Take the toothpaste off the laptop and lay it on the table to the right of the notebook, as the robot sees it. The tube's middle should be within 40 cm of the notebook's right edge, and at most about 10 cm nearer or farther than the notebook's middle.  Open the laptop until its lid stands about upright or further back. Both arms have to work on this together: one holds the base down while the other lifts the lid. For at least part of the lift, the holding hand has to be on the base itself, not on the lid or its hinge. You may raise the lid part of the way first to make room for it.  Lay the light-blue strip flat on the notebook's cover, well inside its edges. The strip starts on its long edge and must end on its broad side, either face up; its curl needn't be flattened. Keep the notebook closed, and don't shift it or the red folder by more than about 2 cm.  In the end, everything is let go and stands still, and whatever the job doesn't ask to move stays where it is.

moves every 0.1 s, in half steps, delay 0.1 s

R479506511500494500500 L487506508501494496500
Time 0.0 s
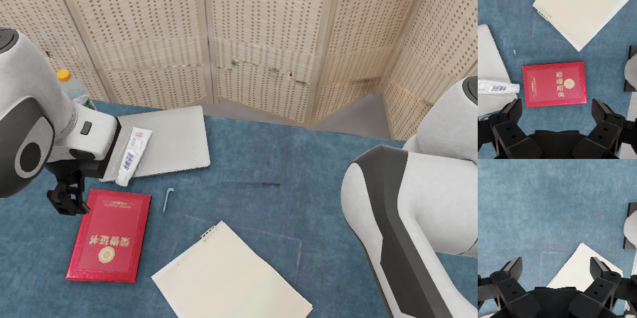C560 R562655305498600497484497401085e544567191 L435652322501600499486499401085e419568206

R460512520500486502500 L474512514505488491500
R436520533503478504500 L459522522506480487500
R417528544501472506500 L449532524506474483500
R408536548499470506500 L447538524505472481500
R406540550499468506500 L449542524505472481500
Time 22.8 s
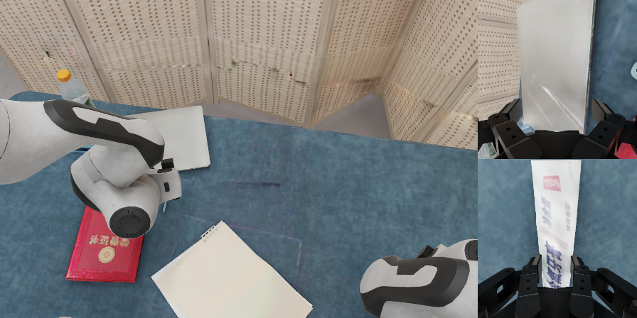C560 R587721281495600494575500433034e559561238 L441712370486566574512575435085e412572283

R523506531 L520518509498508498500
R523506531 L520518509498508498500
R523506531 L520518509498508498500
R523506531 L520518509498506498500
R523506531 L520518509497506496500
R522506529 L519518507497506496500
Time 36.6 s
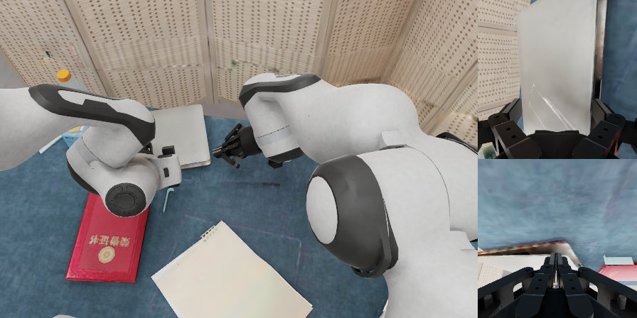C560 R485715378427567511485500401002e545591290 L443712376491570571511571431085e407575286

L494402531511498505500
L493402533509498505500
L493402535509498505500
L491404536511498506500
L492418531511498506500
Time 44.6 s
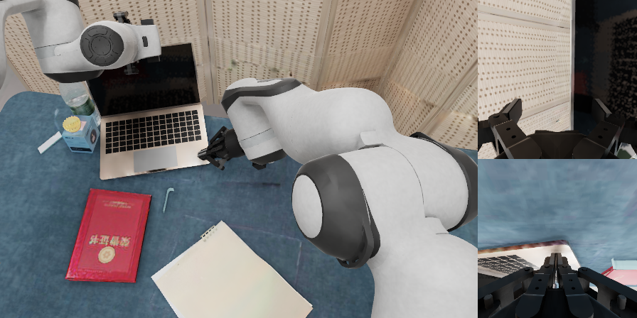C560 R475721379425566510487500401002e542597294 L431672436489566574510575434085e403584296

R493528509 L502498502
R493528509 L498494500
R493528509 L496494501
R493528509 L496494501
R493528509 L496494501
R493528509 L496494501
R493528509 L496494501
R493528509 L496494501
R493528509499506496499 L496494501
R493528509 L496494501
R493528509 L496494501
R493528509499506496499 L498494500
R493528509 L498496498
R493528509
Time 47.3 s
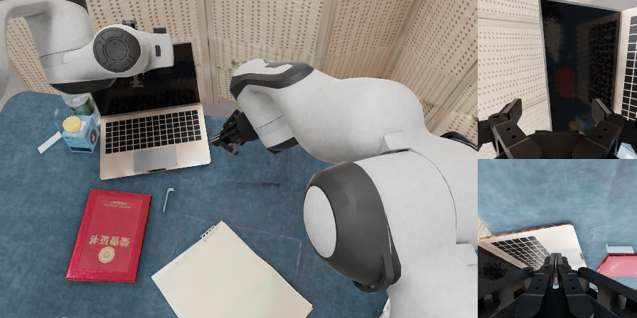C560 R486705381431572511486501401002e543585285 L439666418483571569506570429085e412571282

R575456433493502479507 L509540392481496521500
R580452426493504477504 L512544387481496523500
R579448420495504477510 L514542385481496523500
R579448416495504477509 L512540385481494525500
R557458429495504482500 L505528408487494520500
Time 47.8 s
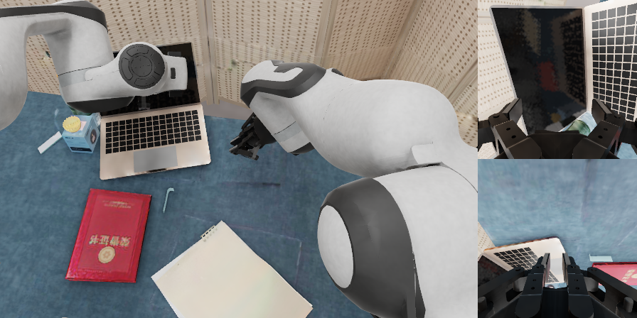C560 R499700372441580508487501401018e544577276 L443673404475576560500562422085e417568277

R557460429496506484509 L505526410489496520500
R558462429495506482510 L505530410487496520500
R568462424495506479509 L506536402485496522500
R554466438496506484500 L502528419489496520500
R553462436498506484510 L504530417487496520500
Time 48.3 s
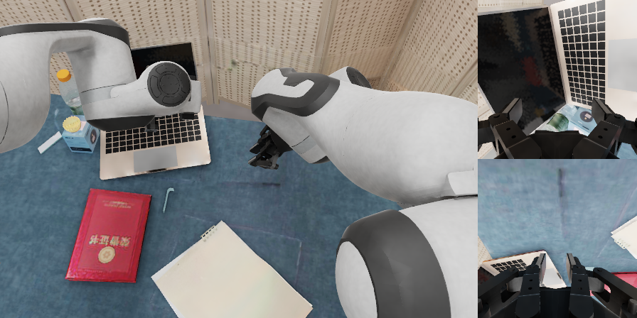C560 R509696364449586507487500401028e545570266 L446678393468578553496555417085e421566274

R557460431497504482510 L504532415485498522500
R566458424497504480509 L505538408483498523500
R549462436498506484500 L501528423488500518500
R551460434498506484510 L503530425486502518500
R557458429498506484510 L501534423483504521500
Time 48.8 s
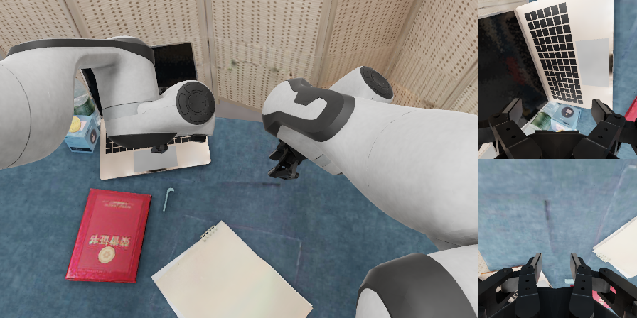C560 R521691354460591505487500401038e547565255 L450685380460580545490545411085e424565273

R566458424497506482509 L502540415479504523500
R551464436498506486500 L502534429484504518500e525496490
R553462436498506486509 L506540430482504517500e520500499
R557462431498506484509 L504546431480504517500
R566460426497506482509 L505552424477504520500
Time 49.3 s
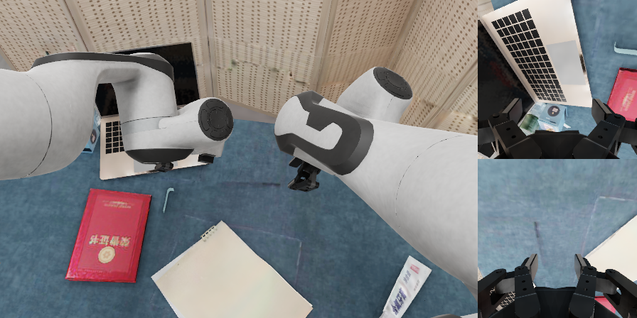C560 R531686346468595503488499401048e548561245 L453690371455580539483535408085e427566273

R550464438500508488500 L501544439482504515500
R551462436500508488510 L505550437480504515500
R555462433500506484510 L505554435478504515500
R564462426499506482509 L508560426474504518500
R548468439500506488500 L508550440482504515500
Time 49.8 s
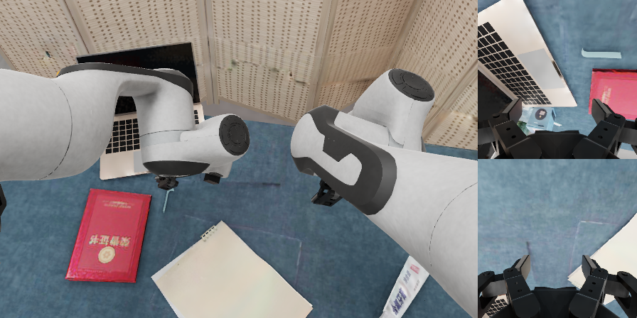C560 R543681336480598501488498401066e548559233 L455698360447580530476520405085e428567277

R549466436502506488509 L510550440480504515500
R553466434502506484509 L510550440480504517500
R559464431500506484509 L511550438478506517500
R546468441500508488500 L511542450482504515500
R539470446503506490510 L508528469489502510500
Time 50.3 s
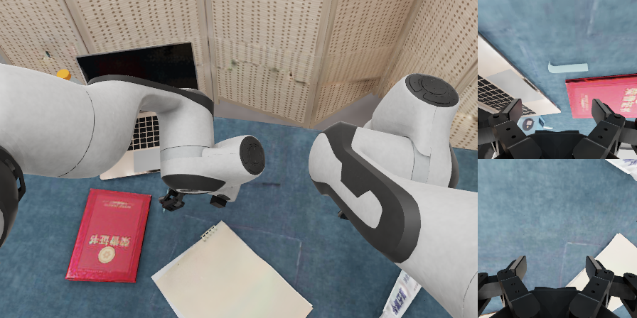C560 R555676327491600499487498401075e548559222 L457706350441578522471505404085e429571284

R533476451503506490510 L502514486495498505500
R530480453503506490509 L495506495
R524482458503506492500 L492502497
R519484463503506493500 L491500495
R514486468503506495500 L491502495
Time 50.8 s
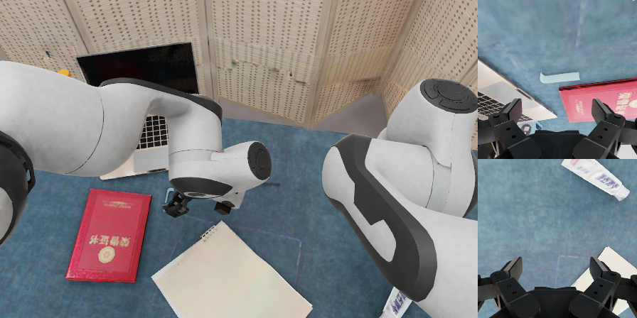C560 R562672321497600498487498401085e546560215 L459709347440578519470501405085e429573287

R512488470503506495500 L491502493
R510488470503504495500 L491502493
R510488472503504495500 L491502493
R510488472503504495500 L491502493
R505490475504506497500 L491502493
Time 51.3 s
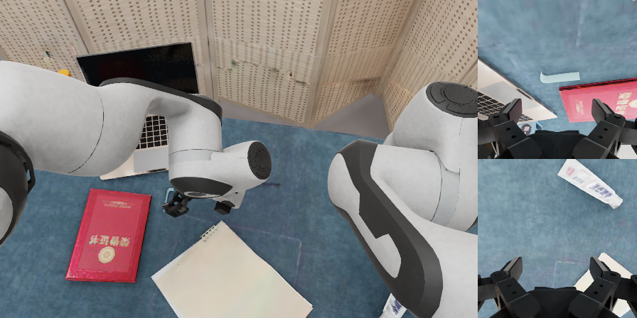C560 R565671318500600498487498401085e546560212 L459708347440578519470501405085e429573287

R501492480504506499500 L493502495
R497494482504506499500 L495504495
R496496484 L497504496
R496496484 L499504496
R496496484 L499504496
R496496484 L499504496
R496496484 L499502496
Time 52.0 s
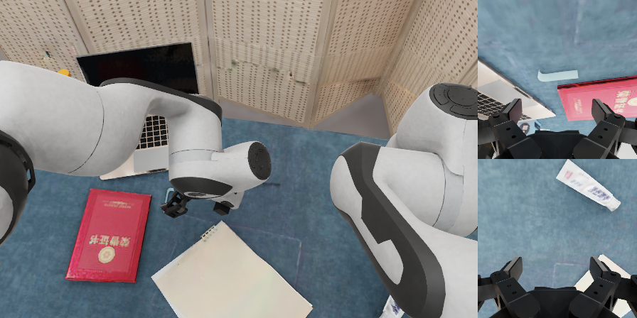C560 R566670317501600498486498401085e545561210 L458708347439577519471500404085e429573287

R496496486
R497496490
R497498496
hold
R497502505
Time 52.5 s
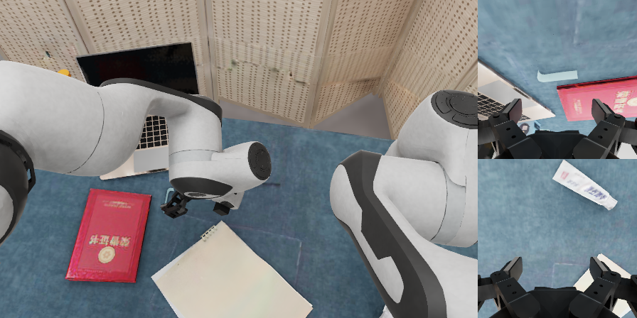C560 R566670315502600500484500401085e544561206 L458709347439577518471500404085e429573287

R497502507
R497504507
R497504507
R497504507
R497502507
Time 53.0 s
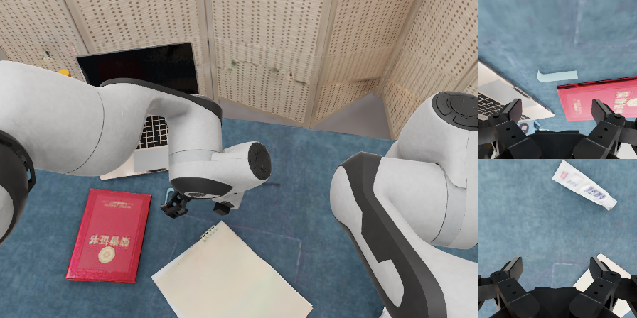C560 R566670315502600500484500401085e544561206 L458709347439577518471500404085e429573287

R497502508
R497502508
R497502508
R497502508
R497502508
R499502508
R499502508
R501502506
R501502506
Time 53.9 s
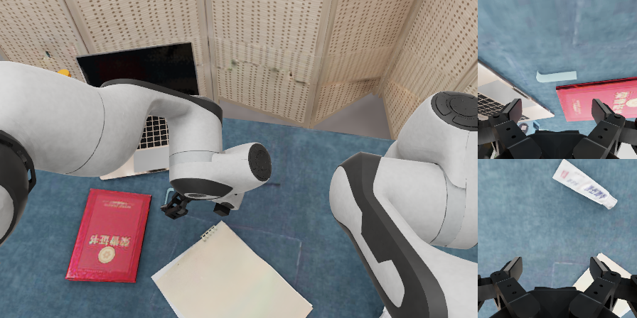C560 R565670315501600500484500401085e545561206 L458709346439577518471500404085e429573287

R501502506 L489522506500504500500
R501502506 L481540507
R501502506 L479550509
R501502506 L483556510
R501502506 L490554512502506498500
R501502504 L494548515502506498500
R503504504 L498536514502506498500
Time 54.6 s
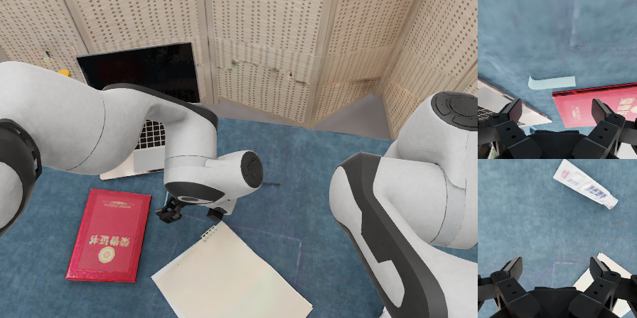C560 R565669315501600500484501401085e545561206 L453716346438576518471499404085e428577292

R503504504 L502528516501506496500
R501502504 L503524520503504495500
R501502504 L503522522503504495500
R501502504 L501524522504504497500
R501502504 L501526520
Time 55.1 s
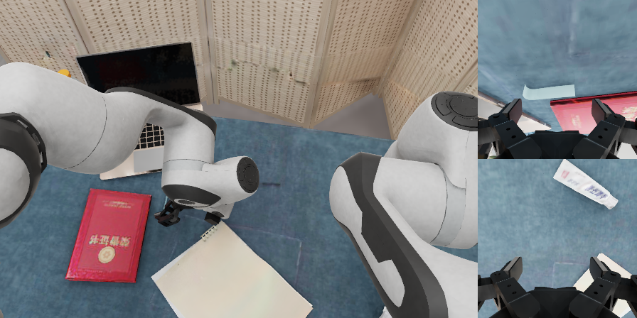C560 R565670315501600500484500401085e545561206 L452720346438576518471499404085e427579295

R501502504 L505524520
R501502504 L507518519
L509516519
L507514519
L507514519
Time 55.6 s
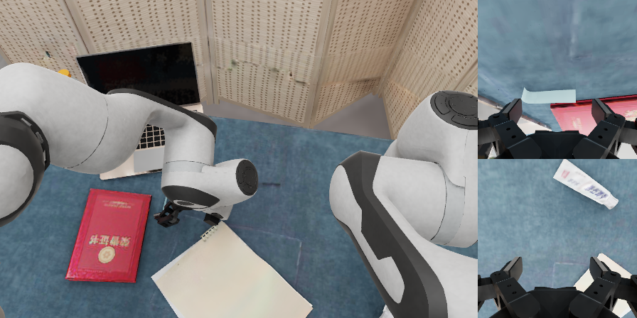C560 R565670315501600500484500401085e545561207 L451721346438576519470499405085e427580296

L507514519
L507514519
L507514517
L506512515
L503510510
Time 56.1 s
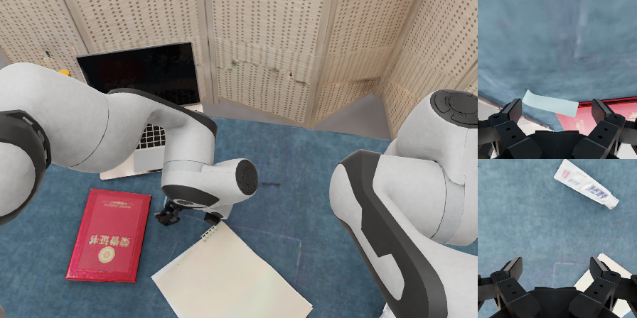C560 R565670316501600500484500401085e545561207 L452722347438576520469500405085e427580296

L503504508
L503500508
L505498507
L505498507
L505498507
L503498508
L503498508
L503498508
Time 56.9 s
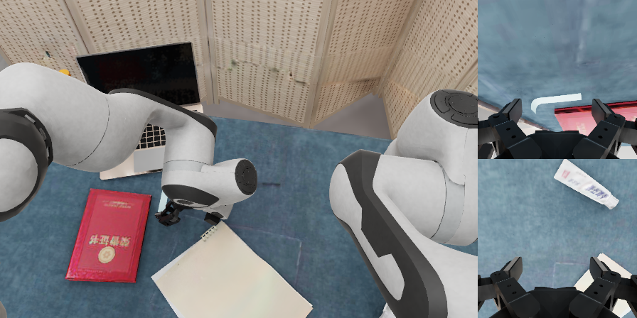C560 R565670316501600500484500401085e545561207 L452723348439576520469500405085e427581298

L503498506
L503498506
L503498506
L503498506
L503498504
L501498504
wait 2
L508476499
L516452496
L527420490
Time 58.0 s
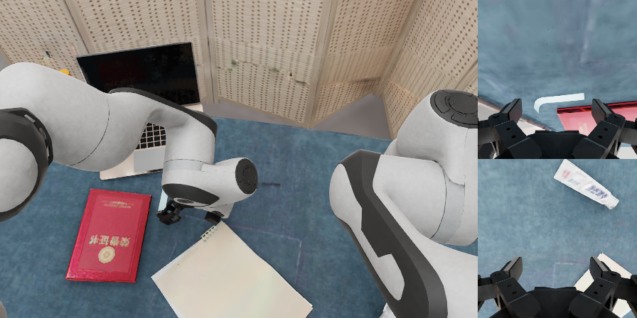C560 R565670316501600500484500401085e545561207 L453723349439577520469501405085e427581297

L534388483
L518400485
L498422488
L482452484497500505500
L475478477493498505500
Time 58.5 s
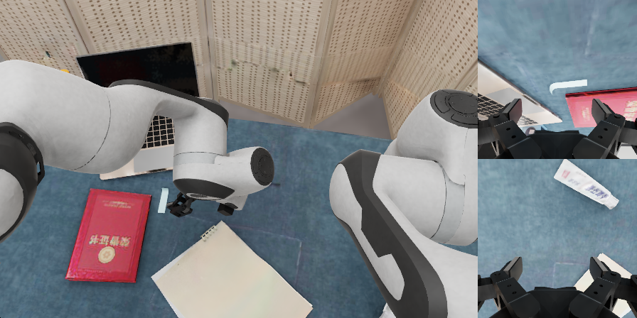C560 R565670316501600500484500401085e545561207 L461711350441577523468504405085e429576290

L474488473490498503500
L476488475492498503500
L478488477492498503500
L480488477492500503500
L482486476492500503500
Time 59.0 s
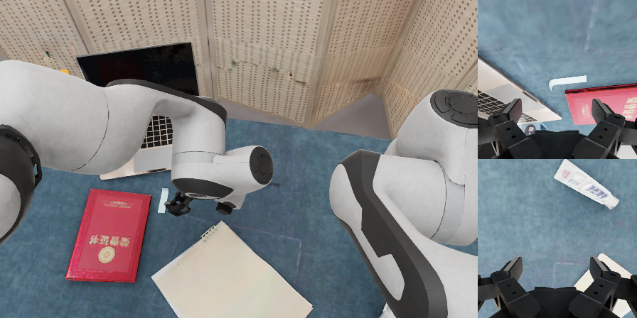C560 R565670316501600500484500401085e545561207 L460710349440577523468504405085e429575289

L482486476492500503500
L483486478492500503500
L483486478492500503500
L483486478492500503500
L483486478492498503500
L483486478492498503500
L483486482
L486484484
L486484484
L486484484
L486484486
L486484486
L486484486
L486484486
L486484486
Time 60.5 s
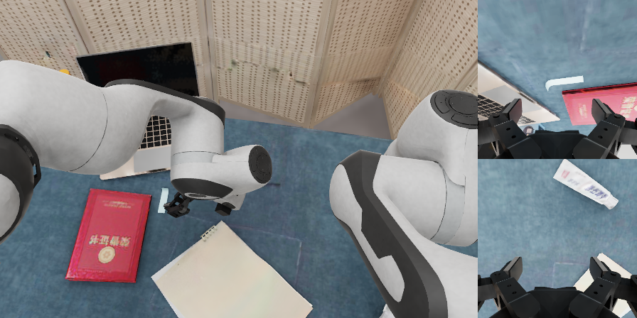C560 R565670315501600500484500401085e545561207 L459711348440577521469502405085e429575289

L488484488
L491488491
L495492495
L498496498
hold
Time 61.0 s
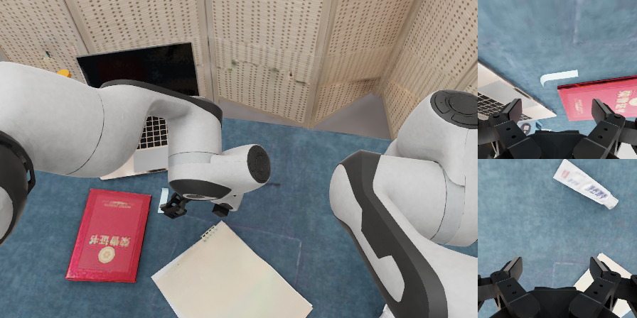C560 R565670315501600500484500401085e545561207 L458709347439577520469500405085e429573287

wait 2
L486520498500496500500
L475534497500492500500
L469542496500488500500
L472550500502490498500
L482556503502492498500
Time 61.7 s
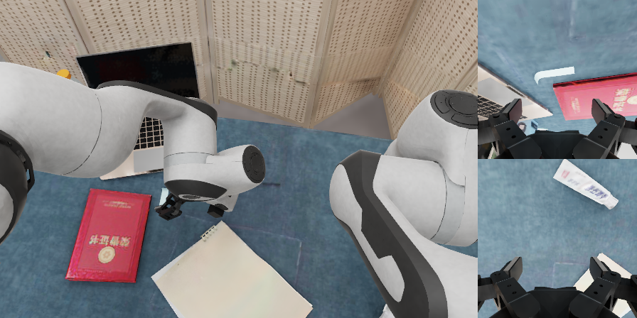C560 R565670315501600500484500401085e545561207 L454710346438576518471499404085e429573287

L493556505503494495500
L501552508503498495500
L506550511505498495500
L506546513505500495500
L506546515505500495500
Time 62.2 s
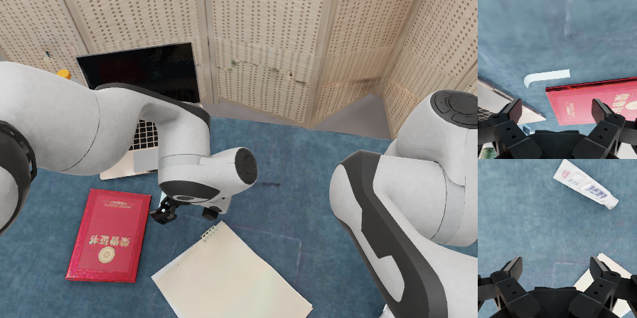C560 R565670315501600500484500401085e545561207 L450715345437576515475498403085e427575290

L506546515505500495500
L506546515505500495500
L508542515505500495500
L512536514
L514532514
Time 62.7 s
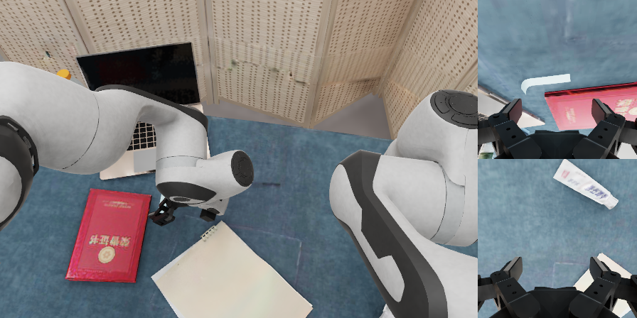C560 R565670315501600500484500401085e545561207 L449717345437576515475498403085e427577292

L514530516506502497500
L514528516506502497500
L514528516
L514528514
L514528514
L514528514
L514528514
L514528514
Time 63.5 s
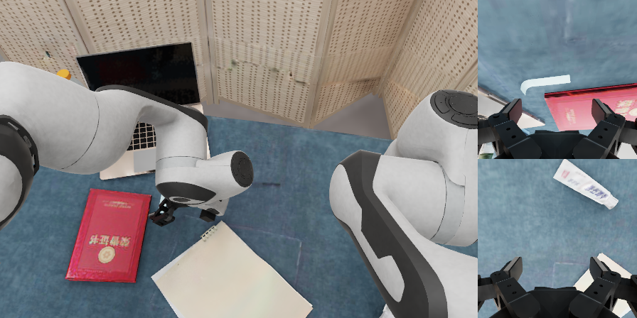C560 R565670315501600500484500401085e545561207 L449718345437576515475498403085e426577293

L514528512
L512522510
L507512509
L505504509
L501498508
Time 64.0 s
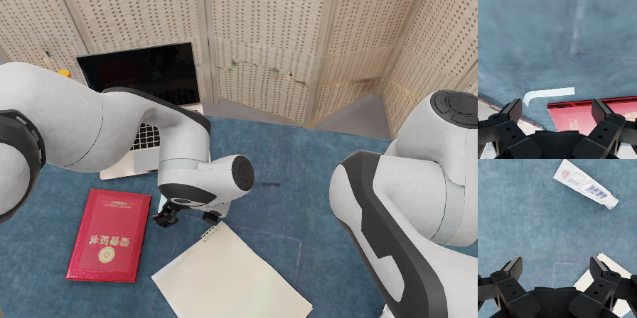C560 R565670315501600500484500401085e545561207 L450722346438577516475500403085e426580296

L501496508
L501496506
L501496506
L501496506
L501496506
L501496506
L501496506
L501496504
L500496502
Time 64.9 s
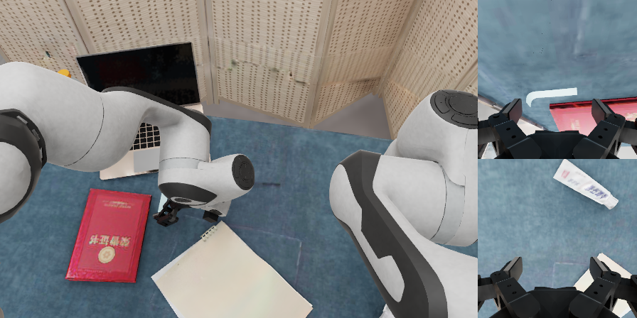C560 R565670315501600500484500401085e545561207 L450722347438577516474500403085e426580296

hold
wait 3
L498482502493512497500
L501466506487526492500
L501458508482540488495
L495452505480546485495
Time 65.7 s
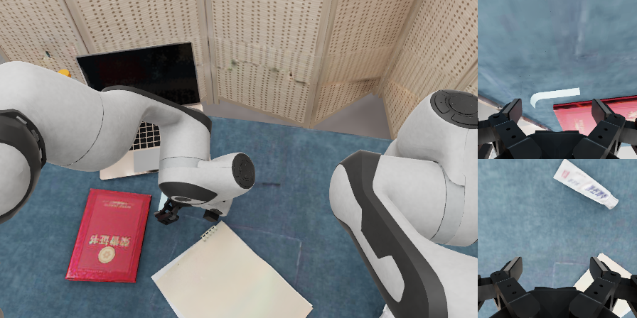C560 R565670316501600500484500401085e545561207 L452721348441579518469498405085e426579295

L486454498478548485491
L481460493478550485495
L480468489478550487491
L482474486478550487495
L484478486478548487491
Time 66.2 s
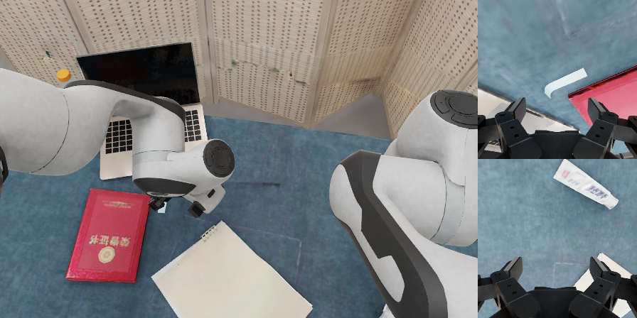C560 R565670316501600500484500401085e545561207 L453715351456587523441491419074e422573286

L486480486476548487500
L488480488476548487491
L488482488476546485500
L490484489476546485492
L490488489478546485500
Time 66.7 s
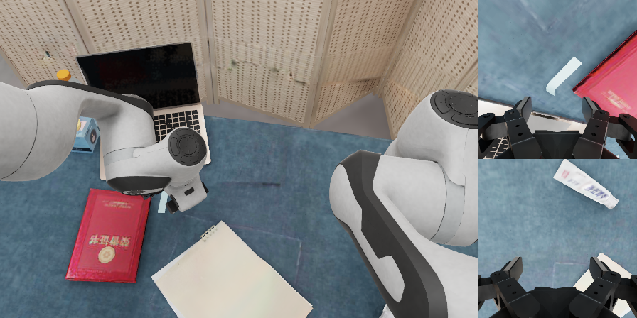C560 R565670316501600500484500401085e545561207 L452713353471593521419488443062e418570281

L490490489478546485493e488488473
L492494489478546485500e485492480
L493498491478546485494
L495500493478546485500
L499504494477546483494
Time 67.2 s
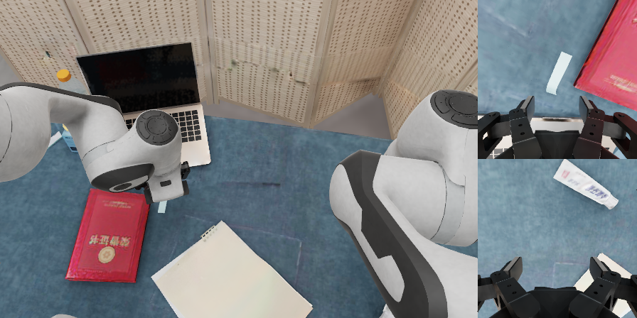C560 R565670316501600500484500401085e545561207 L451713354484598515405489471054e413569280

L505510495475546479500
L508514499474546475493
L511516505472546476500
L511512506479532479500
L515508506485518482500
